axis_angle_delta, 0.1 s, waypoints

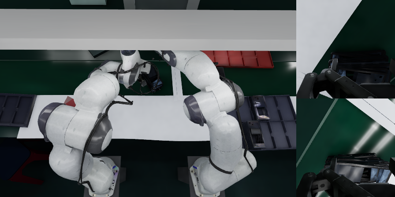R 665 -65 163, -7 9 -99, -82 -58 1, 88. L 524 98 161, 6 -9 -99, 82 58 0, 88. Camera 2 39 1184, 36 0 -93, 1 -100 0

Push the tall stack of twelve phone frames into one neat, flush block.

right position: -0.8 1.9 -4.9; rotation: 0.71 0.34 -0.62 0.4
left position: 1.2 -0.9 -4.8; rotation: -0.50 -0.81 0.30 0.3
